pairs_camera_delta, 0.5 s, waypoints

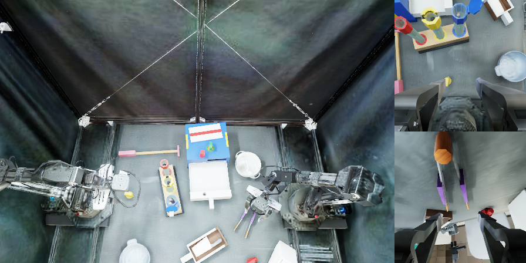R 238 356 1117, -36 85 39, 82 49 -30, 53. L -281 225 954, 39 43 82, -1 89 -46, 45. Camera 1228, 2 -44 -90

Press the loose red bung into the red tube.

R: position x=-11 y=+16 z=-40 rotation rx=+11.9 ry=+10.0 rz=-1.9 grip=-1 | L: position x=+0 y=+0 z=+0 grip=+1
